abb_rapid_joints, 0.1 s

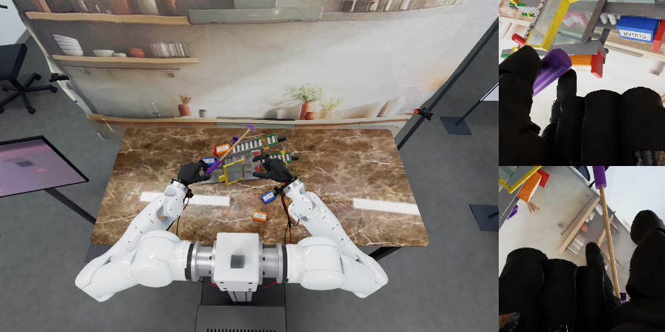R joints -93 -44 67 -123 -4 -7 -7, 394 -45 345, -4 99 15, -100 -3 -6, 44, tips -2 -113 212, 9 -173 198, -24 -127 100, -12 -128 91, 9 -120 81. L joints 107 -36 -79 -125 21 15 6, 428 165 247, 30 -81 -51, 95 29 11, 22, tips -27 121 204, -8 140 184, -28 125 101, -16 123 93, 2 118 87. Camera -164 -33 1264, 53 1 -85, 3 -100 0
T_ROB_R: MoveAbsJ [-93.2,-44.2,67.3,-123.0,-3.7,-6.5,-7.5], vmax, fine, tool0;
T_ROB_R: g_MoveTo 43.5;
T_ROB_R: Set_thumb [-2.0,-113.4,211.5];
T_ROB_R: Set_index [8.5,-173.4,197.7];
T_ROB_R: Set_middle [-24.2,-126.9,99.8];
T_ROB_R: Set_ring [-12.5,-128.5,91.3];
T_ROB_R: Set_little [8.7,-120.0,81.5];
T_ROB_L: MoveAbsJ [106.8,-36.4,-79.2,-125.1,20.7,15.4,6.1], vmax, fine, tool0;
T_ROB_L: g_MoveTo 21.6;
T_ROB_L: Set_thumb [-26.8,121.5,204.0];
T_ROB_L: Set_index [-7.5,140.4,184.0];
T_ROB_L: Set_middle [-28.4,125.4,100.6];
T_ROB_L: Set_ring [-16.2,122.6,92.9];
T_ROB_L: Set_little [2.4,117.7,86.6];

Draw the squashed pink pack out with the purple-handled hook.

T_ROB_R: g_MoveTo 42.1;
T_ROB_R: Set_thumb [-2.0,-113.3,211.5];
T_ROB_R: Set_index [8.0,-174.1,198.0];
T_ROB_L: MoveAbsJ [104.6,-38.7,-76.1,-125.9,21.5,13.7,6.7], vmax, fine, tool0;
T_ROB_L: g_MoveTo 0.0;
T_ROB_L: Set_thumb [-27.1,121.5,204.0];
T_ROB_L: Set_index [-7.6,140.7,184.2];
T_ROB_L: Set_little [2.3,117.7,86.5];
